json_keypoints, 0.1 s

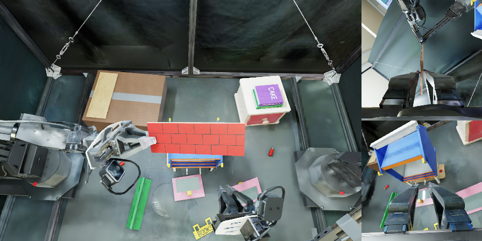R -71 -99 185, 83 32 -45, 11 -90 -43, 16. L 2 79 356, -7 -98 21, 74 -19 -65, 4. Camera -154 8 792, 42 3 -91, 3 -100 -1
{"right": {"points": [-171.0, -137.2, 239.9, -73.0, -83.0, 193.1, -69.1, -115.5, 177.6]}, "left": {"points": [10.7, 196.4, 330.7, 10.8, 77.1, 348.2, -6.6, 81.6, 363.4]}}

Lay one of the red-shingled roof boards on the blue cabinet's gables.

{"right": {"points": [-171.1, -138.4, 235.3, -72.2, -84.8, 189.8, -68.1, -117.1, 174.8]}, "left": {"points": [17.3, 197.9, 278.4, 32.0, 78.8, 288.1, 16.7, 79.6, 301.0]}}
